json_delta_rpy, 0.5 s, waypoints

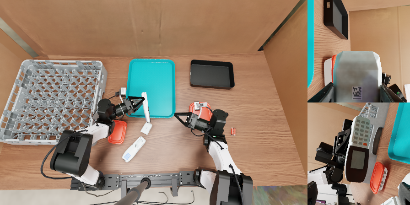R 283 -147 190, 44 89 -11, 22 -23 -95, 77. L 374 23 173, 41 -91 -9, -6 -12 99, 44. Camera 54 -33 945, 37 0 -93, -4 -100 -1

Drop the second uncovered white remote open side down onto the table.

{"right": {"position": {"x": -15.9, "y": 43.7, "z": -10.5}, "rotation": {"roll": 12.9, "pitch": 13.7, "yaw": 6.3}, "grip": 0.84}, "left": {"position": {"x": -6.9, "y": -7.2, "z": 4.3}, "rotation": {"roll": -7.0, "pitch": 4.4, "yaw": -4.7}, "grip": 0.00}}
